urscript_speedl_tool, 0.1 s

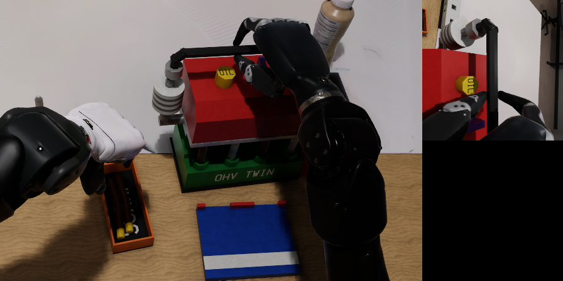R 116 497 546, -49 66 57, -16 -71 68, 12, tips -1 97 169, -1 133 177, -14 100 120, -32 100 119, -50 103 119. L -33 605 394, 0 100 1, 52 -1 85, 44, tips -1 92 167, -6 150 175, 7 102 116, 26 106 115, 44 111 111. Camera 759, 13 78 61, 99 -16 0

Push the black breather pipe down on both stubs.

speedl(in_tool([-0.002, 0.005, -0.003, 0.00, 0.00, 0.00]), a=5) # right
rq_move(255) # right
set_thumb([0.000, 0.000, 0.000]) # right
set_index([0.000, 0.000, 0.000]) # right
set_middle([0.000, 0.000, 0.000]) # right
set_ring([0.000, 0.000, 0.000]) # right
set_little([0.000, 0.000, 0.000]) # right
speedl(in_tool([0.002, 0.002, -0.004, 0.00, 0.00, 0.00]), a=5) # left
rq_move(122) # left
set_thumb([0.000, 0.000, 0.000]) # left
set_index([0.000, 0.000, 0.000]) # left
set_middle([0.000, 0.000, 0.000]) # left
set_ring([0.000, 0.000, 0.000]) # left
set_little([0.000, 0.000, 0.000]) # left
